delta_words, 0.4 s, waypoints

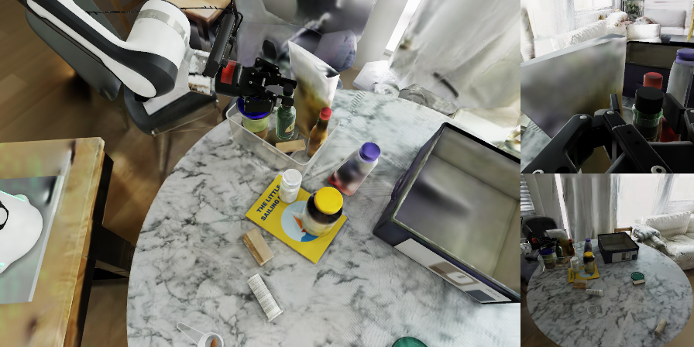R 70 475 442, 98 10 -18, -18 2 -98, 47. Camera 661, 0 89 45, 100 0 0

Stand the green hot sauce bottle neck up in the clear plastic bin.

R left 46 up 27 away 9 tipright 1 open 6
